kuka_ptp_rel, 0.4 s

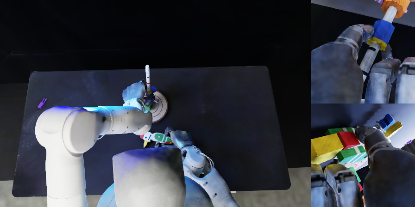R joints -1 -24 58 110 -136 11 -28, 362 -44 19, 17 47 -87, -95 32 -1, 34, tips -48 -73 202, -47 -118 202, -26 -75 100, -5 -78 94, 13 -85 83. L joints 129 0 -63 99 4 -52 -24, 526 23 178, 33 -36 -87, 78 62 3, 24, tips -42 80 195, -43 115 197, -25 76 99, -4 79 94, 15 84 84. Camera 67 -8 1231, 36 0 -93, -1 -100 -1

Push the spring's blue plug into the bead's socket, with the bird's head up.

R: PTP_REL {A1 -0.04, A2 -0.28, A3 0.41, A4 2.22, A5 0.60, A6 1.66, A7 -1.24}
R: GRIP(0.0)
L: GRIP(0.0)
